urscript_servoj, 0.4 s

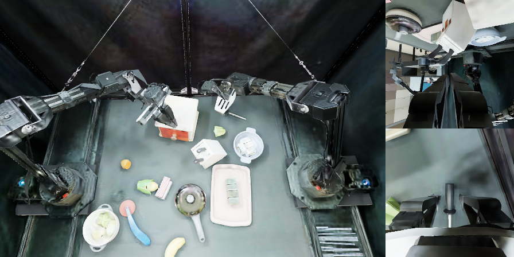R joints -48 29 3 2 55 -19, 332 -154 17, 3 4 -100, 87 -49 0, 30. L joints 46 11 13 116 -72 -74, 172 51 208, -51 -70 -50, 82 -58 -1, 0. Camera -168 -14 882, 43 0 -90, -3 -100 -2
servoj([-0.8341, 0.5018, 0.0542, 0.0388, 0.9548, -0.3354]) # right
rq_move(128) # right
servoj([0.8106, 0.1952, 0.2234, 2.0183, -1.2606, -1.2865]) # left
rq_move(255) # left

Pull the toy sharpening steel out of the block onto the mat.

servoj([-0.8450, 0.4712, 0.0392, 0.0447, 1.0044, -0.3392]) # right
rq_move(123) # right
rq_move(253) # left
